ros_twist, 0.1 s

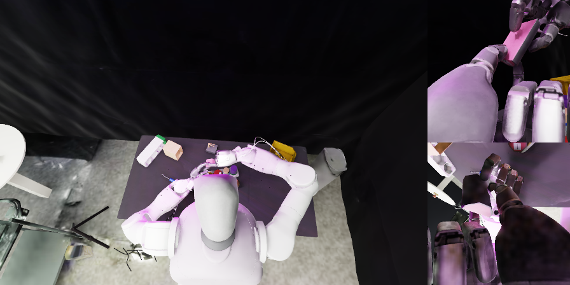R 423 40 216, 24 62 -74, 15 -78 -61, 32, tips -45 -75 199, -44 -116 199, -25 -78 97, -4 -80 91, 14 -84 82. L 434 66 188, 40 -49 77, 17 -79 -59, 19, tips -41 88 191, -41 117 192, -22 83 95, -3 85 90, 15 90 78. Camera -93 -1 1357, 50 3 -87, 4 -100 -1

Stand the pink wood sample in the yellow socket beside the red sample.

right_twist: {linear: {x: 0.009, y: -0.004, z: -0.001}, angular: {x: -0.01, y: 0.01, z: -0.05}}
right_gripper: {position: 0.036}
right_thumb: {thumb_x: 0.000, thumb_y: 0.000, thumb_z: 0.000}
right_index: {index_x: 0.000, index_y: 0.000, index_z: 0.000}
right_middle: {middle_x: 0.000, middle_y: 0.000, middle_z: 0.000}
right_ring: {ring_x: 0.000, ring_y: 0.000, ring_z: 0.000}
right_little: {little_x: 0.000, little_y: 0.000, little_z: 0.000}
left_twist: {linear: {x: 0.000, y: 0.000, z: 0.000}, angular: {x: 0.00, y: 0.00, z: 0.00}}
left_gripper: {position: 0.005}
left_thumb: {thumb_x: 0.000, thumb_y: 0.000, thumb_z: 0.000}
left_index: {index_x: 0.000, index_y: 0.000, index_z: 0.000}
left_middle: {middle_x: 0.000, middle_y: 0.000, middle_z: 0.000}
left_ring: {ring_x: 0.000, ring_y: 0.000, ring_z: 0.000}
left_little: {little_x: 0.000, little_y: 0.000, little_z: 0.000}
